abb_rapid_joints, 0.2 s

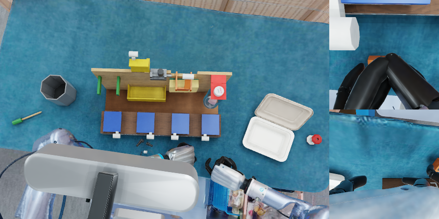R joints 27 -79 -12 -62 -137 79 -45, 254 -239 60, 44 7 -89, -14 99 0, 63, tips -20 84 129, -34 132 146, -35 76 91, -47 74 74, -60 69 60. L joints -71 -111 -7 -91 45 41 85, 251 -98 19, 1 0 -100, 14 -99 0, 59, tips 12 87 130, 30 131 150, 31 83 91, 43 85 73, 56 79 58. Camera 228 -37 1107, 17 3 -98, 16 -99 0
T_ROB_R: MoveAbsJ [27.5,-79.4,-11.6,-61.8,-136.7,79.5,-45.1], vmax, fine, tool0;
T_ROB_R: g_MoveTo 62.6;
T_ROB_R: Set_thumb [-20.3,84.2,128.6];
T_ROB_R: Set_index [-34.2,131.8,146.0];
T_ROB_R: Set_middle [-34.7,76.3,90.9];
T_ROB_R: Set_ring [-47.1,74.2,74.4];
T_ROB_R: Set_little [-60.5,69.4,60.0];
T_ROB_L: MoveAbsJ [-71.2,-111.3,-6.5,-90.7,45.0,40.8,85.1], vmax, fine, tool0;
T_ROB_L: g_MoveTo 58.6;
T_ROB_L: Set_thumb [12.0,86.6,130.2];
T_ROB_L: Set_index [30.2,130.5,149.6];
T_ROB_L: Set_middle [30.6,83.3,90.8];
T_ROB_L: Set_ring [43.0,84.6,72.8];
T_ROB_L: Set_little [56.4,78.7,58.2];

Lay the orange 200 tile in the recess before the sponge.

T_ROB_R: MoveAbsJ [27.6,-79.5,-11.6,-61.6,-136.8,79.6,-44.9], vmax, fine, tool0;
T_ROB_R: g_MoveTo 69.4;
T_ROB_R: Set_thumb [-20.2,84.5,128.3];
T_ROB_R: Set_index [-34.2,131.7,146.0];
T_ROB_L: MoveAbsJ [-71.4,-111.1,-6.6,-91.1,44.8,41.1,85.4], vmax, fine, tool0;
T_ROB_L: g_MoveTo 64.2;
T_ROB_L: Set_thumb [11.8,87.2,129.5];
